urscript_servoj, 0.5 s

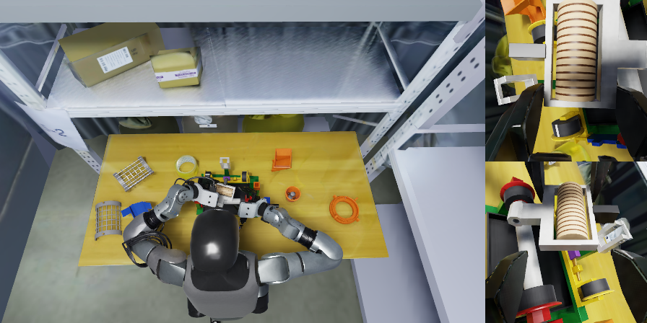R joints -30 -73 23 -49 27 24 16, 256 -43 189, 53 75 -39, 76 -22 61, 64. L joints -57 62 -31 -33 -6 32 -58, 290 44 176, 36 -63 -69, -77 22 -60, 53. Camera -82 -38 1116, 46 -2 -89, 0 -100 2
servoj([-0.5239, -1.2774, 0.4004, -0.8544, 0.4680, 0.4107, 0.2832]) # right
rq_move(55) # right
servoj([-0.9929, 1.0888, -0.5480, -0.5748, -0.1024, 0.5611, -1.0167]) # left
rq_move(91) # left

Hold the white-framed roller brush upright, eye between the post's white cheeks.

servoj([-0.6783, -1.1385, 0.5512, -0.8111, 0.3959, 0.5225, 0.2781]) # right
rq_move(52) # right
servoj([-0.9952, 1.0876, -0.5488, -0.5748, -0.1009, 0.5619, -1.0167]) # left
rq_move(220) # left
